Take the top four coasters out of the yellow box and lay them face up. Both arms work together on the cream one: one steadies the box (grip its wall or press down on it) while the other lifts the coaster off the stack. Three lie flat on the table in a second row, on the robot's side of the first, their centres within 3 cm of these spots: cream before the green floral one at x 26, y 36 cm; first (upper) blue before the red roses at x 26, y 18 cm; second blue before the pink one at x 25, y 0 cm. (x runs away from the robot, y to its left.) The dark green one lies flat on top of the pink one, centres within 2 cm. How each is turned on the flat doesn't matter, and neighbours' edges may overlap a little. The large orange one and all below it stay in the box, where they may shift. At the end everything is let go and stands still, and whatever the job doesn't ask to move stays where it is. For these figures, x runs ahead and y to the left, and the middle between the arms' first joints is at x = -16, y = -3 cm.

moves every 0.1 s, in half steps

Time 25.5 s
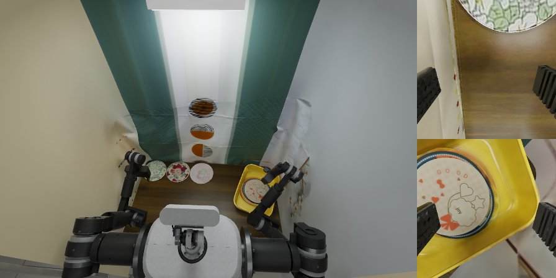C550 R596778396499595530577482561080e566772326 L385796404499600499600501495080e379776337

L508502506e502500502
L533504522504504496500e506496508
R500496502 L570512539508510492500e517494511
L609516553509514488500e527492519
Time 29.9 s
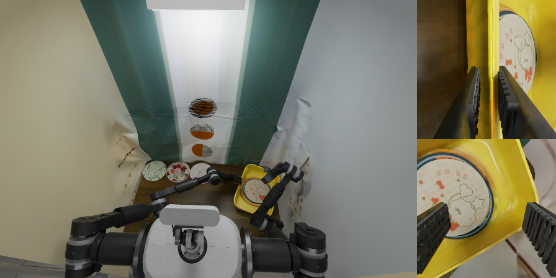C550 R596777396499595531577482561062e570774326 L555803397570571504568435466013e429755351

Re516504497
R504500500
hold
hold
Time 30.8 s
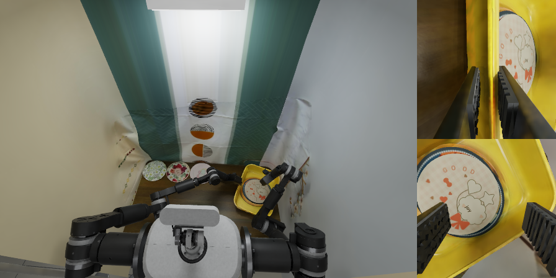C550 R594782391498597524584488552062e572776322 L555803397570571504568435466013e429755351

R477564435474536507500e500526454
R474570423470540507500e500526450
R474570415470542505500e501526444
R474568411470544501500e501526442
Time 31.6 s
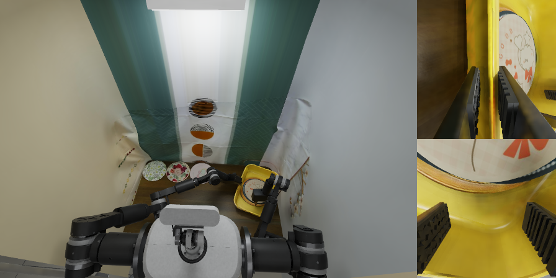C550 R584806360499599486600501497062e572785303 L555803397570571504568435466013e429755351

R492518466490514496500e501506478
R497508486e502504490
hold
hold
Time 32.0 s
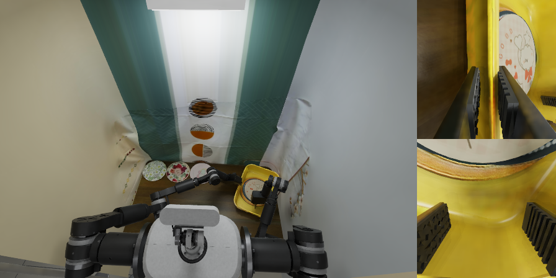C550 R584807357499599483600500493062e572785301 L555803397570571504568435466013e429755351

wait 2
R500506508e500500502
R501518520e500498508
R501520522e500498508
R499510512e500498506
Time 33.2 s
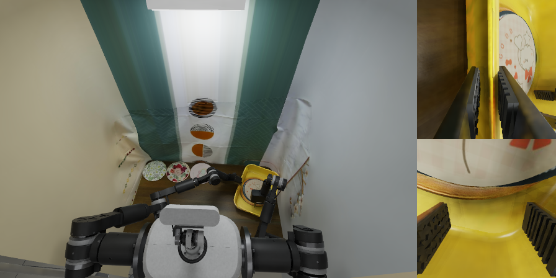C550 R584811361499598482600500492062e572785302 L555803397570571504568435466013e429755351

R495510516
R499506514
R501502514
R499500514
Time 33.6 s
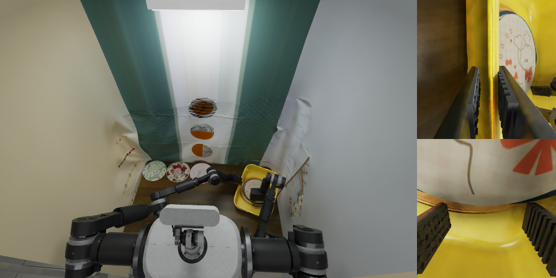C550 R583812363499598482600500493062e572784304 L555803397570571504568435466013e429755351

R499500522
R501500528e513494523
R501500522e515496517
R505500520
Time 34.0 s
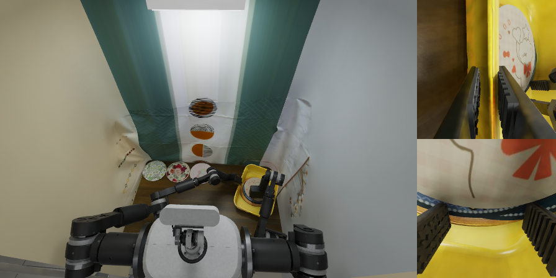C550 R583813368499598482600500493062e573783308 L555803397570571504568435466013e429755351

R503500524
R501498522
R501498520
R501500520
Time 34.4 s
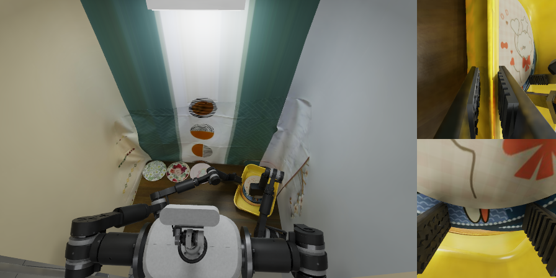C550 R583813372499598482600500492062e573782311 L555803397570571505568435466013e429755351

R501500520
R501500516
R501498512
R500498510
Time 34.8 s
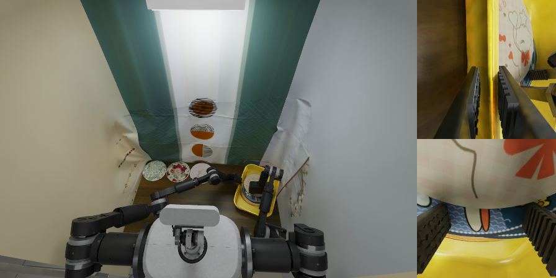C550 R583813375499598482600500493062e574781313 L555803397570571505568435466013e429755351

R500496504
R500492496
R500482496500500500519
R500474498500500500519
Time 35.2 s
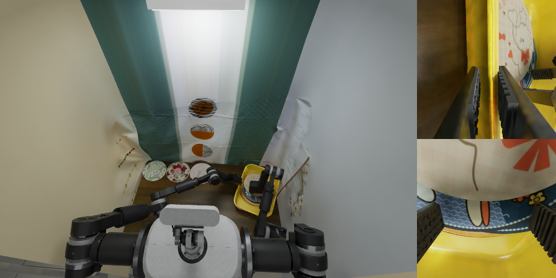C550 R583810375499598482600500492077e574781314 L555803397570571505568435466013e429755351

R500472500500500500507
R502476500
R502486502
R500496502
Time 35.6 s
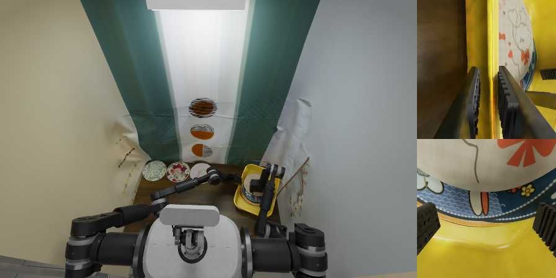C550 R584806375499598482600500492080e574780316 L555803397570571505568435466013e429755351

hold
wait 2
R504498510502498500500e498496506
R518498535506494504500e493488520
R531496563510488508500e484476539
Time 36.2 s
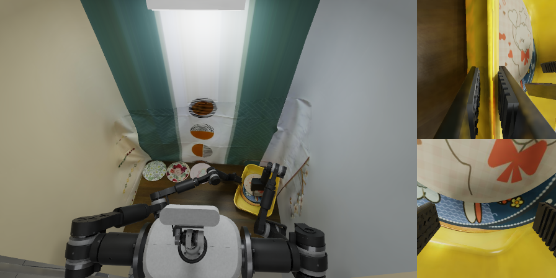C550 R586806378499599484600500495080e574779318 L555803397570571505568435466013e429755351

R540494580514484509500e479466553
R542494588514480509500e477458559
R540498584514478509500e477456559
R530500575512480509500e477456553
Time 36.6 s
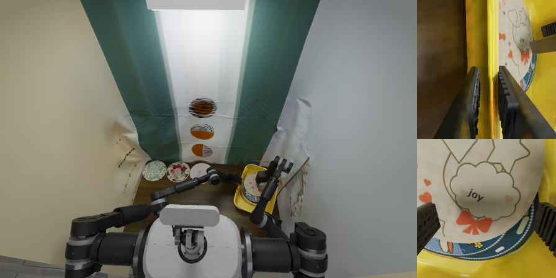C550 R596806397494600494599506513080e569771329 L555803397570571505568435466013e429755351

R519500557510484508500e482464541
R508498536506488506500e489476527
R501500514e494490510
R498500504
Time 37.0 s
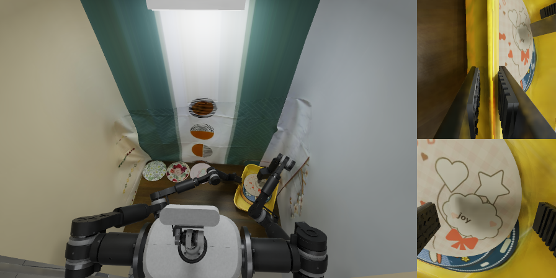C550 R598806403492600498598509520080e567767334 L555803397570571505568435466013e429755351

hold
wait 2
R500512498
R500522496
R500522494
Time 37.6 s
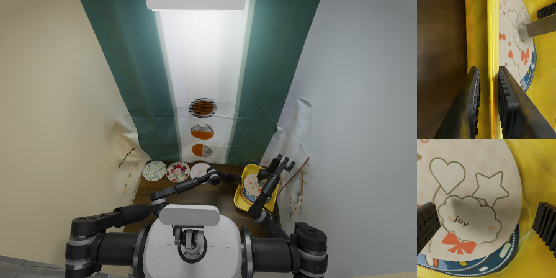C550 R599809403492600498598508520080e567767334 L555803397570571505568435466013e429755351

R500522496
R500522498e515516485
R498516498e519514487
R506512496
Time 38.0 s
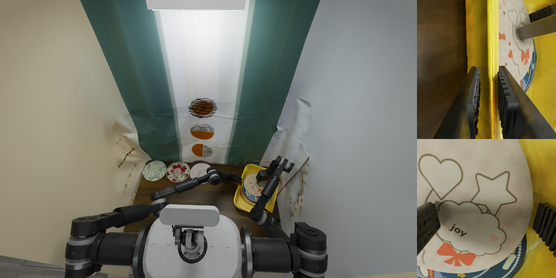C550 R598812403491600498598509520080e569769332 L555803397570571505568435466013e429755351

R500504498
R494502498
R496500498500500500495
R498500498500500500495e508506496
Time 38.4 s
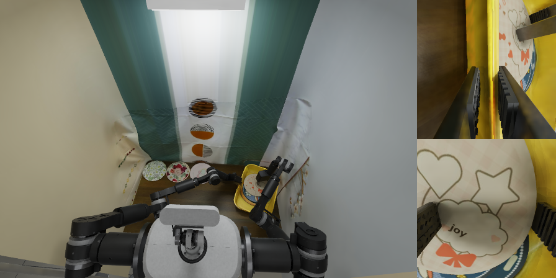C550 R597813402491600498598509520078e569770331 L555803397570571505568435466013e429755351

R500500500500500500495
R504502500500500498495
R502502500500500498495
R500500500500500500495
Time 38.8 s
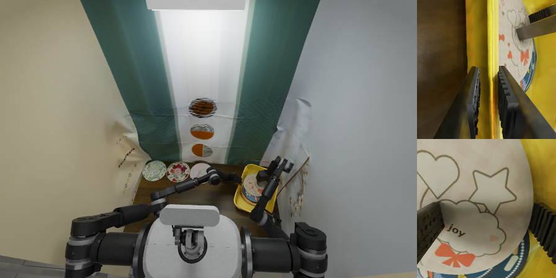C550 R597813402492600498598508520072e570770331 L555803397570571505568435466013e429755351

R500500500500500500495
R500500500500500500495
R500500500500500500495
R500500500500500500495
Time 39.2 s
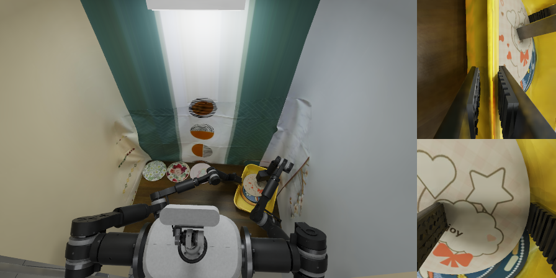C550 R597813402492600498598508520068e570770331 L555803397570571505568435466013e429755351

R500500500500500500495
R500500500500500500495
R500500500500500500495
R500500500500500500495
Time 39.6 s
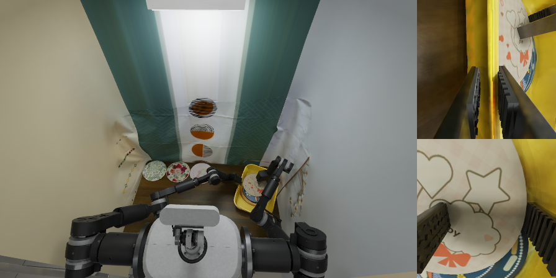C550 R598813402492600498598508520062e570770331 L555803397570571505568435466013e429755351

R500500500500500500495
R500500500500500500495
R500500500500500500495
R500500500500500500495
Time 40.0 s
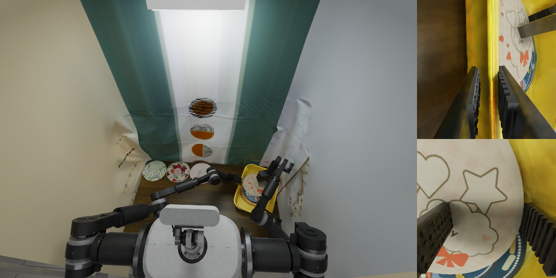C550 R598813402492600498598508520058e570770331 L555803397570571505568435466013e429755351

R500500500500500500495
R500500500500500500495
R498500500500500500508
hold
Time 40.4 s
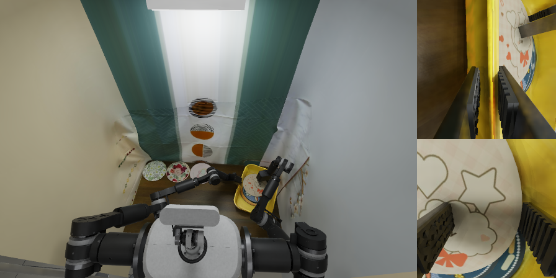C550 R598813402493600498598508520056e570770331 L555803397570571505568435466013e429755351

R498490500
R498482500
R498476502498502502500
R496472502496502504500
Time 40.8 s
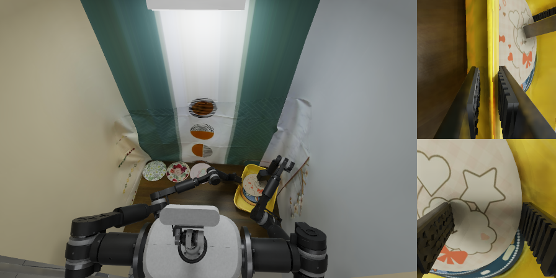C550 R598810402492600497598508518056e570769332 L555803397570571505568435466013e429755351

R496470502496500504500
R498478502e516496509
R496480502496500502500e517496511
R496476500494500502500
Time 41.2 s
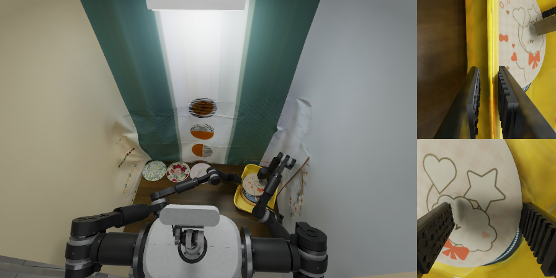C550 R597805402489599494598511517056e573767335 L555803397570571505568435466013e429755351

R492470502494500502500
R494478502
R492478502494500502500
R490474502492500504500
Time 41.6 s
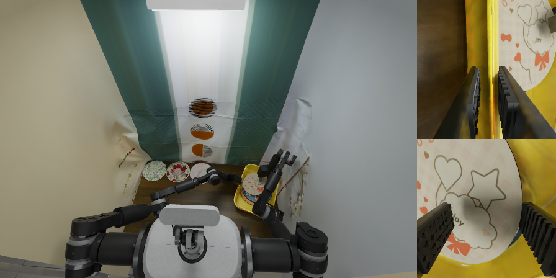C550 R596800402488599489598514516056e574765339 L555803397570571505568435466013e429755351

R490472504494500506500
R492480502
R490482500498500504500
R484478501498502504500
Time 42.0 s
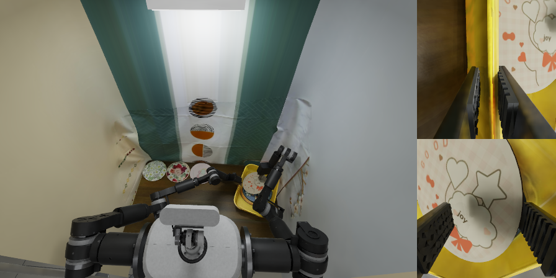C550 R594795402485598487597517515056e574762342 L555803397570571505568435466013e429755351

R484474503498504504500
R488484503e506496506
R486486503500502506500e506498504
R486482501498504506500
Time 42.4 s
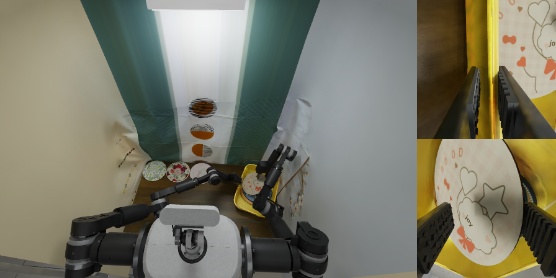C550 R590791402481597486597521513056e574761343 L555803397570571505568435466013e429755351

R484478501498504506500
R480478503502504506500
R478480503506506508500
R478480501506508508500
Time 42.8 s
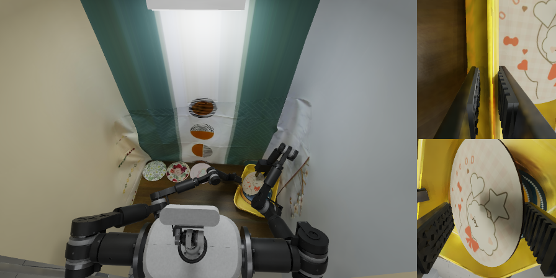C550 R587787403476596488596525510056e572759344 L555803397570571505568435466013e429755351

R478482501504508508500
R476484503504508510500
R474484503506508510500
R480488501504506506500e500506492
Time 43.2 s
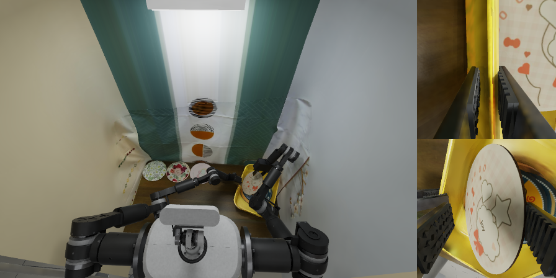C550 R581783403469595495595532505056e569759344 L555803397570571505568435466013e429755351

R488494501e508510494
R498500498502502498500
R496498500
R494498500502502500500
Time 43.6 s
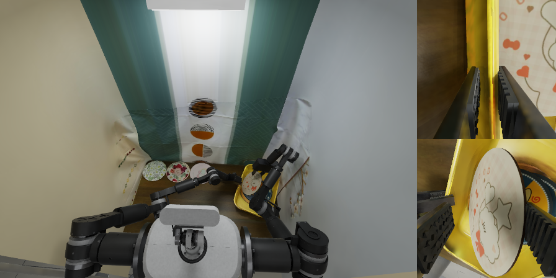C550 R580782403469595496595531503056e569760343 L555803397570571505568435466013e429755351

R494498500
R494498500500502502500
R496498500e510506496
R496498500502502500500e512508495
